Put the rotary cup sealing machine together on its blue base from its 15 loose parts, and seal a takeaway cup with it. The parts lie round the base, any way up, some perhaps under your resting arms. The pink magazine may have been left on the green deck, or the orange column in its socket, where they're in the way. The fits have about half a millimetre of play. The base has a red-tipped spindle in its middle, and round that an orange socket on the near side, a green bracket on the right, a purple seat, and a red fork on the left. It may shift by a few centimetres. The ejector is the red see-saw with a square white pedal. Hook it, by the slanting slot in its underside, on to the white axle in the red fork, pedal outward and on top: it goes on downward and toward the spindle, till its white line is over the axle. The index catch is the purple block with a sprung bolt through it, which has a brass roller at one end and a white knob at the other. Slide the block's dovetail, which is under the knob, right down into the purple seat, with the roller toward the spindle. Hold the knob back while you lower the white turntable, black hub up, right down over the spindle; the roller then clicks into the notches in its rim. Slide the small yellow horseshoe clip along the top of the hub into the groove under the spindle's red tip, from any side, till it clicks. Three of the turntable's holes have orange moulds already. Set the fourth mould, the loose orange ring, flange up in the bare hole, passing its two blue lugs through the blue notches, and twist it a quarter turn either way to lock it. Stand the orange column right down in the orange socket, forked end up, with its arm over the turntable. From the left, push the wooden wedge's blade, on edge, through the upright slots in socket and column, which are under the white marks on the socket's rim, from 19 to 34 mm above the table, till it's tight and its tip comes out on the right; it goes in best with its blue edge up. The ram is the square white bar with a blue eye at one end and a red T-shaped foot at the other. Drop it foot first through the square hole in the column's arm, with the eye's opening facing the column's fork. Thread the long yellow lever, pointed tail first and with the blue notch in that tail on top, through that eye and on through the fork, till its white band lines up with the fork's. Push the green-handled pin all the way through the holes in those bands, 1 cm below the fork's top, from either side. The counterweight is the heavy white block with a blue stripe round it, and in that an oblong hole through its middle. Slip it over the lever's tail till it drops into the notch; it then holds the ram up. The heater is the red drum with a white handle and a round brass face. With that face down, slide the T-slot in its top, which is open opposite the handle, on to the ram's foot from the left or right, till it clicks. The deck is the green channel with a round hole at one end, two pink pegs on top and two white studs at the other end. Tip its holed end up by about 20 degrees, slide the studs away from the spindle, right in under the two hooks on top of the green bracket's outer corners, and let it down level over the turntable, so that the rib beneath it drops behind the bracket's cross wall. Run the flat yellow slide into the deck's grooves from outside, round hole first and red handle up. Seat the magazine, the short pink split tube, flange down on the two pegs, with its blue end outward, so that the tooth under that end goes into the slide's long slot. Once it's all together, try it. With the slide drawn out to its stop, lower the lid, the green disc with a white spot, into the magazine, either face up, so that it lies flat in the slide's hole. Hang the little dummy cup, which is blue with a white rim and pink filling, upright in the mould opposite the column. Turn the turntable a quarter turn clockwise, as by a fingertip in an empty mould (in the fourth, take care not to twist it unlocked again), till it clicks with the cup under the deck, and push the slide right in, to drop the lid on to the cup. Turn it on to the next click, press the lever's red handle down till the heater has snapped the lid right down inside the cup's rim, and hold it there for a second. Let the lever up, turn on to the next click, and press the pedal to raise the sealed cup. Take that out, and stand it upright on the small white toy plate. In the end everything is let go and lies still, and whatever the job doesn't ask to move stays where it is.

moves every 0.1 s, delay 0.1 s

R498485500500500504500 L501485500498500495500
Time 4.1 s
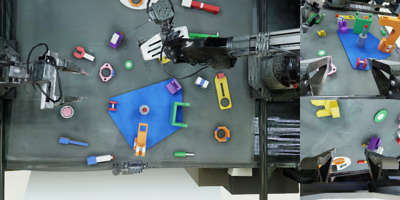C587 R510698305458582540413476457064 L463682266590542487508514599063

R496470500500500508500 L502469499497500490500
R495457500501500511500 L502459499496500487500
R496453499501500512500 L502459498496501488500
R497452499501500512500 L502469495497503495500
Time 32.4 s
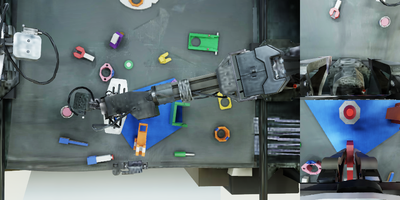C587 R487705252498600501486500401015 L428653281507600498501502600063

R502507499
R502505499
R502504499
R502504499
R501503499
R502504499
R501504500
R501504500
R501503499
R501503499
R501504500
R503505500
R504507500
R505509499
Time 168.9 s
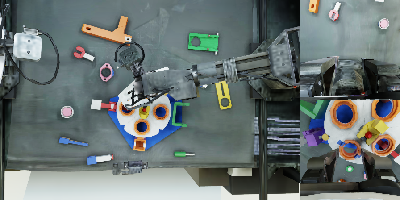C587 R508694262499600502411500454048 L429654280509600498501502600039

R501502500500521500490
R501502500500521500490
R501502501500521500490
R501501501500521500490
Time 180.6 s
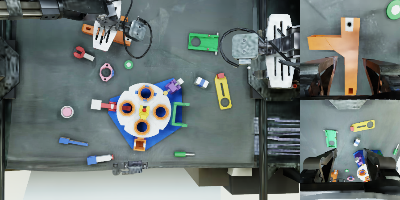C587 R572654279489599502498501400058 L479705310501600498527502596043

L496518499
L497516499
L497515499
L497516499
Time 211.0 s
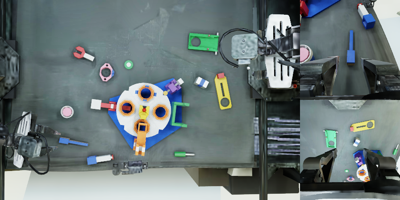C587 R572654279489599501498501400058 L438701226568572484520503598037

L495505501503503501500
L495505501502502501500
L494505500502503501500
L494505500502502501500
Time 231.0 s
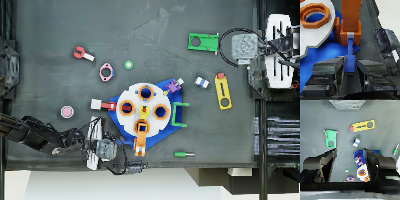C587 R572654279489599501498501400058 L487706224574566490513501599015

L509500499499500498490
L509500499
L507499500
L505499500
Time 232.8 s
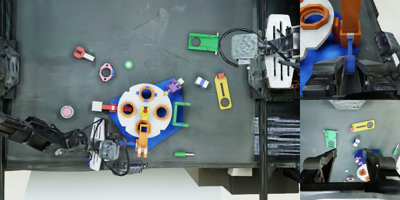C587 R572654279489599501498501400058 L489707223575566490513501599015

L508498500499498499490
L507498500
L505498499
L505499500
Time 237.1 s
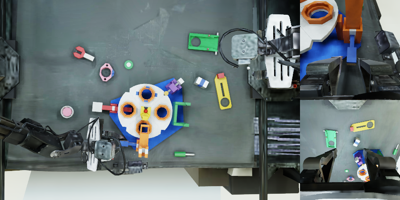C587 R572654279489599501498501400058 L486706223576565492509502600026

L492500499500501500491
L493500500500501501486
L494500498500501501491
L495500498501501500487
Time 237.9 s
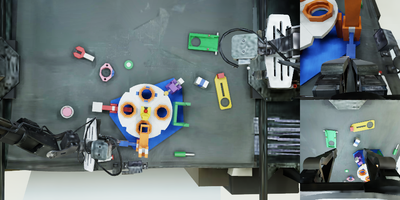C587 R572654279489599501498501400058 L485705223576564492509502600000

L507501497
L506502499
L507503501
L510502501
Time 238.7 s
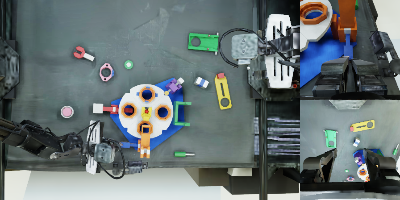C587 R572654279489599501498501400058 L487705221576565490512502599000

L509502504
L507501505
L506502506
L507502506
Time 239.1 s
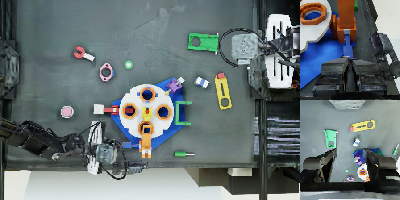C587 R572654279489599501498501400058 L488705220576565490512502599000

L507502506
L506502506
L506502506
L506502506
L506502506
L506502506
L506501506
L506502506
L506502506
L505502506
L503501503
L498501497
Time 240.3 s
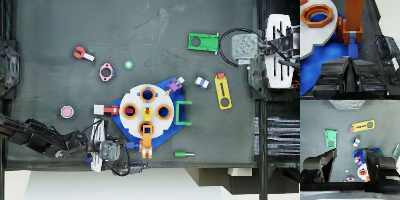C587 R572654279489599501498501400058 L490705223576565492509502600000

L498501496
L497501496
L496502496
L497500495
L496501496
L497500495
L496501496
L496501496
L486492493
L475484491499501501500
L473479478494505501514
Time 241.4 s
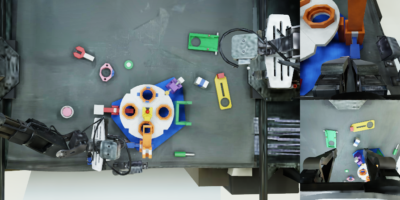C587 R572654279489599501498501400058 L490704224576565493508501600000

L476480467490508501506
L482485458487511502500
L485487454485513503500
L488489462489511502500
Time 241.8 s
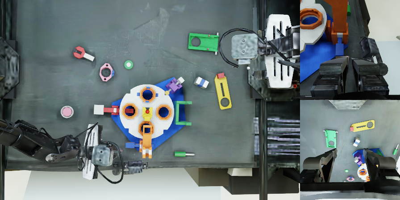C587 R572654279489599501498501400058 L486699215574564481514513598002

L488487459489512503506
L486486454487513505506
L487487462489510504505
L484488462490511506505
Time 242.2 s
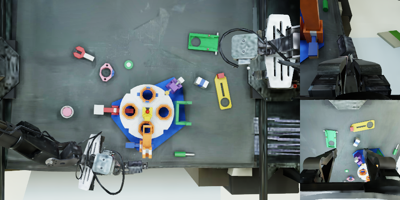C587 R572654279489599501498501400058 L484697205568565465522528593006

L480488457489513508500
L474489455489515512505
L471491457491515515500
L471494465495513515507
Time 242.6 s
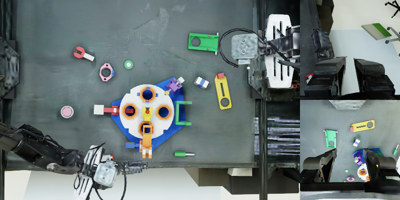C587 R572654279489599501498501400058 L480695193555566449529543586012

L477497478501510511505
L475501483504511511500
L473503488506510514505
L472504492508507517505
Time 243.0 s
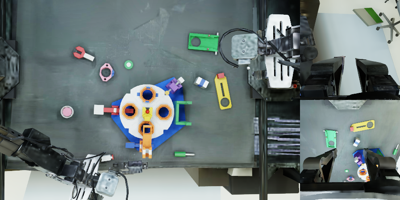C587 R572654279489599501498501400058 L474694187538573443528549582019

L476505501511504516506
L479505507514502515500
L484504514516498513506
L488503518517496511500
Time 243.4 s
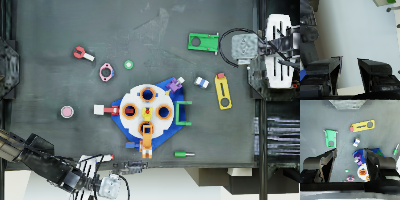C587 R572654279489599501498501400058 L467695191520587456518541589027

L493500522518494508505
L496498524518493506500
L499497525518491504505
L501496526518490502500
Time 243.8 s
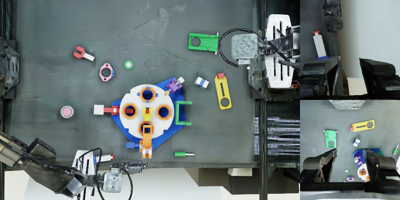C587 R572654279489599501498501400058 L467695199516595475506525597032

L500496516512494501500
L500497513510494500500
L501499513509493499500
L500499512509494499500
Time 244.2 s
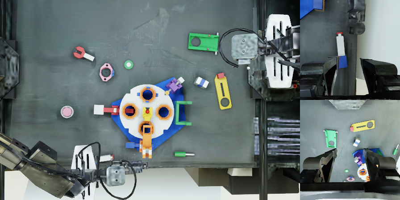C587 R572654279489599501498501400058 L469694207517598493493508599035

L499504505506498499500
L498508501503499500500
L496509498
L495509498
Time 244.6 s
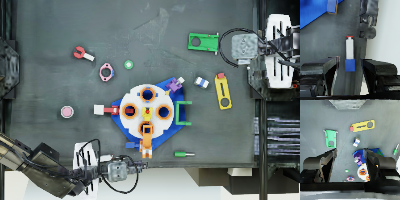C587 R572654279489599501498501400058 L470695210518598499490503599035

L494510499502500500500
L494511500
L493513500
L492509498
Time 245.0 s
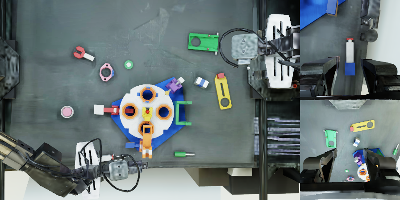C587 R572654279489599501498501400058 L471697210519598499489503599035

L491507499
L491504499
L491504499
L491503499
L491503499
L491504499
L492503499
L492503499
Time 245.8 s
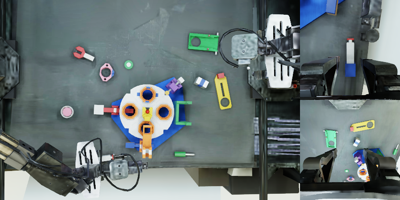C587 R572654279489599501498501400058 L471698210519598500489503599035

L493502497
L493501497
L493501497
L493501497
L493502497
L493502497
L495500497
L496501497
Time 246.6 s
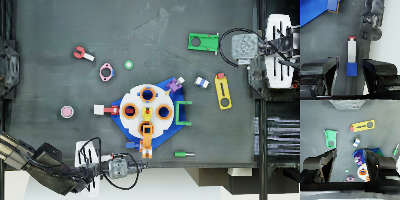C587 R572654279489599501498501400058 L470699210519598500489502599035

L497500499
L498500499
L498500499
L498500499
L498500499
L499499499
L499499499
L499499499
L499499499
L499499499
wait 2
L501506499
L502513499
L503518500
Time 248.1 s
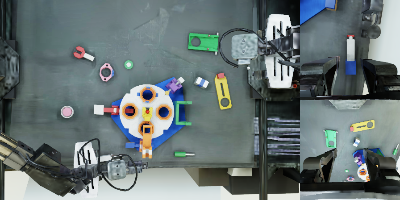C587 R572654279489599501498501400058 L469700210519598500490502599035

L503519501
L503516502
L502511502
L502511502
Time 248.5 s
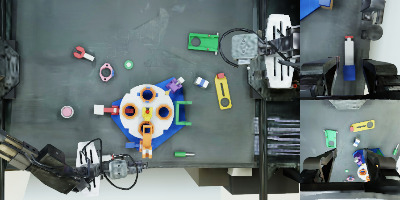C587 R572654279489599501498501400058 L470704209519598500491502600035

L502511502
L502512502
L502512503
L503511503
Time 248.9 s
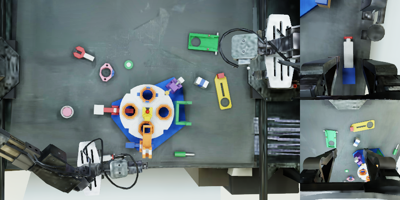C587 R572654279489599501498501400058 L470707209519598500491502600035

L502508503
L502506504
L502505504
L502504504
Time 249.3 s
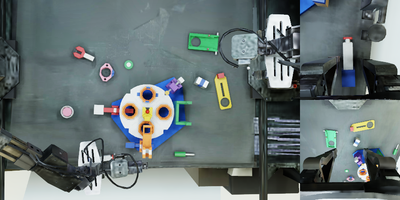C587 R572654279489599501498501400058 L470709209519598500491502600035

L502504504
L502504504
L502504504
L502503503
L503502503
L503502503
L502502504
L502502503
L502502504
L502502503
L502502504
L502501503
L502501503
L502501503
L502501503
L502501503
L502501503
L502501502
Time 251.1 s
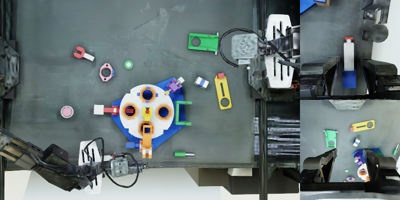C587 R572654279489599501498501400058 L471709209518598500491502600035

hold
hold
hold
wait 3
L500500500500499500465
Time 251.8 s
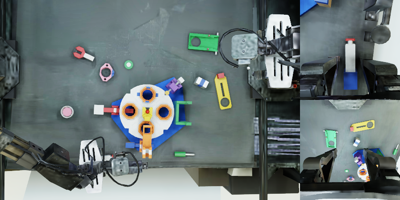C587 R572654279489599501498501400058 L471709210518598500490502600035

L500500500500499500465
L500500500500500500479
L500500500500500500483
L500500500500500500483
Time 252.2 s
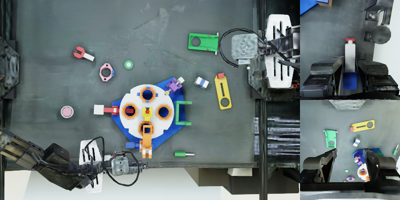C587 R572654279489599501498501400058 L471709210518598500489502599018

L500500500500500500483
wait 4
L501486501501501500490
L501472502501502499490
L505467505502507496490
L511465506503512493490
L515472509505516491490
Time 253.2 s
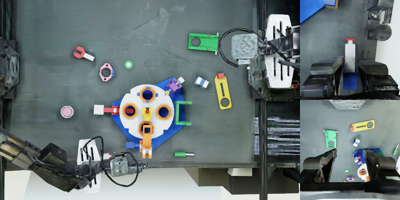C587 R572654279489599501498501400058 L470705212518598504494497600018

L516477511507519491490
L515480513508520491490
L513481514509519491490
L513482514509519491490
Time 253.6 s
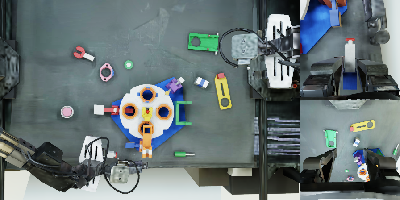C587 R572654279489599501498501400058 L475699216527596508516487598018

L512482514510519492490
L513481513510520492490
L512482513510519492490
L512481512510519492490
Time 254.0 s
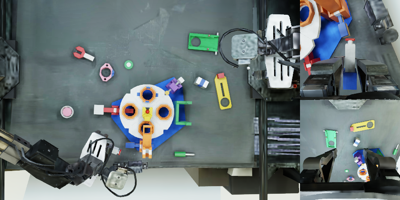C587 R572654279489599501498501400058 L479695221537592512537473589018

L511481512511519493490
L511480511512519493490
L511480510512519493490
L511479510512518493490
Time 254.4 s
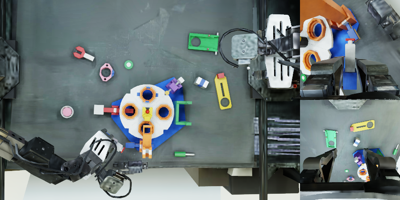C587 R572654279489599501498501400058 L484690225547586516555456571018

L511480510512518493490
L510479509512518493490
L510480510513518493490
L509480508513518494490
